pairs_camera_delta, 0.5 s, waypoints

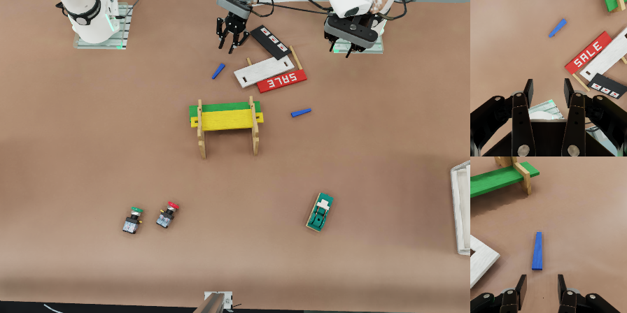R -35 -413 1190, -38 78 49, -85 -51 16, 41. L 301 -305 893, 0 33 94, -89 -42 15, 46. Camera 1033, 0 -34 -94

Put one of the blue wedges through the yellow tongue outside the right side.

R: position x=+6 y=+6 z=-6 rotation rx=-2.0 ry=+0.1 rz=-0.8 grip=-1 | L: position x=+0 y=+0 z=+0 rotation rx=+0.0 ry=+0.1 rz=+0.1 grip=+1
